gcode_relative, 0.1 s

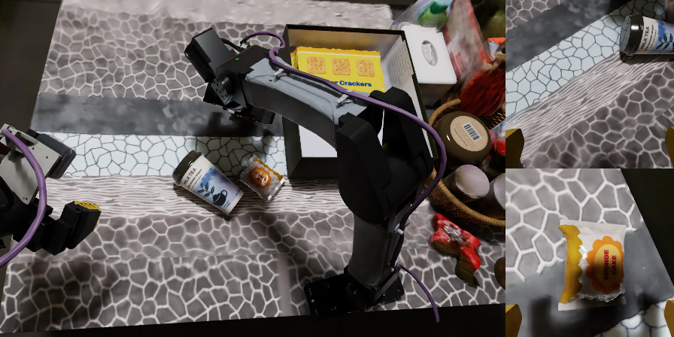R 426 -187 82, 41 -32 -86, -55 -83 5, 93. L 244 144 218, 44 -45 -78, -71 -71 1, 93. Camera 37 -17 730, 33 -21 -92, -25 -96 13

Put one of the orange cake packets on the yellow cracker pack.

T1 G91 G1 X0.2 Y0.1 Z-4.0 A0.3 B-0.6 C-0.7 S92.7
T2 G91 G1 X0.0 Y0.0 Z0.0 A0.0 B0.0 C0.0 S93.0
